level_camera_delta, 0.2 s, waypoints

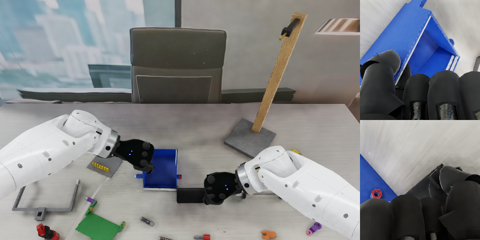R 109 683 317, 3 98 17, 100 -2 -5, 1, tips -7 -143 184, -2 -147 182, -19 -117 104, -8 -115 99, 5 -116 88. L -117 639 397, 0 98 18, 100 0 1, 4, tips -8 150 193, -7 157 186, -13 122 113, 1 121 103, 13 122 90. Camera 695, 0 73 69, 100 0 0

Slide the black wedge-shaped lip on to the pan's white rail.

R492499500500500501499t499500500i500500500 L500501500500500500496t500500500
